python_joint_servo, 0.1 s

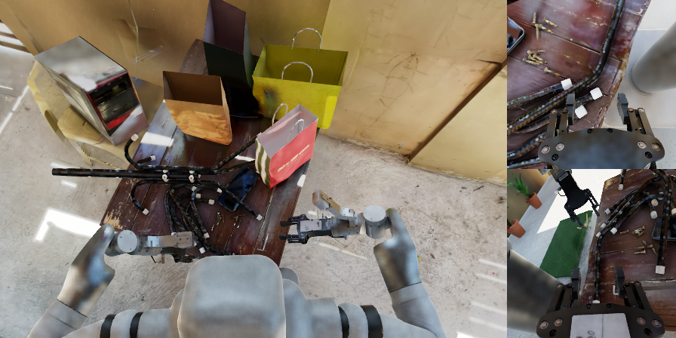R joints -18 49 0 -108 38 24 72, 263 -130 168, 1 96 -29, 89 -14 -43, 41. L joints 23 58 8 -122 -5 16 -60, 237 152 75, 7 -66 -75, -100 -6 -4, 50. Camera 22 -20 1284, 36 -2 -93, -3 -100 1
right.servo_j([-0.314, 0.859, -0.006, -1.886, 0.658, 0.417, 1.259])
right.gripper.move(0.041)
left.servo_j([0.396, 1.014, 0.133, -2.134, -0.085, 0.284, -1.044])
left.gripper.move(0.050)

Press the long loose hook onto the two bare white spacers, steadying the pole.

right.servo_j([-0.314, 0.872, -0.012, -1.886, 0.662, 0.415, 1.254])
right.gripper.move(0.040)
left.servo_j([0.040, 0.924, 0.448, -2.080, 0.069, 0.372, -1.228])
left.gripper.move(0.039)
